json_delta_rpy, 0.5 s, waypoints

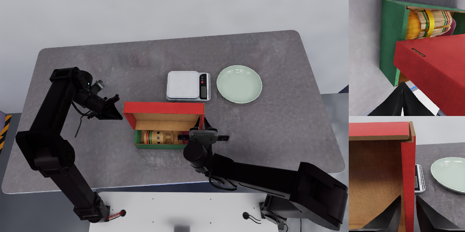R 301 -79 154, 97 -4 -25, -5 -100 -3, 17. L 328 227 145, -19 -61 -77, 11 -79 60, 0. Camera 0 -14 878, 41 4 -91, -2 -100 -5

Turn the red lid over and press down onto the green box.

{"right": {"position": {"x": -42.2, "y": -4.2, "z": 8.7}, "rotation": {"roll": 1.1, "pitch": 3.7, "yaw": 1.1}, "grip": 0.34}, "left": {"position": {"x": 0.0, "y": -0.2, "z": 0.0}}}
